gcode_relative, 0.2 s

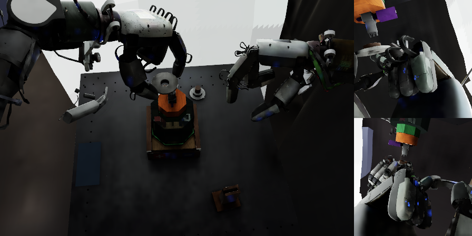R 441 -111 222, -72 70 -4, -68 -71 -17, 34, tips 40 101 67, 43 41 73, 23 74 2, 36 73 -13, 47 71 -29. L 510 26 228, -60 -50 -63, 68 -74 -5, 47, tips 33 -108 79, 31 -33 81, 25 -73 17, 41 -70 5, 56 -67 -8. Camera 160 47 690, 50 -6 -86, -13 -99 0

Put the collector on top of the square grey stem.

T1 G91 G1 X0.0 Y0.0 Z0.0 A0.0 B0.0 C0.0 S40.1
T2 G91 G1 X0.1 Y-4.7 Z-3.1 A-0.3 B-0.1 C-0.4 S0.0
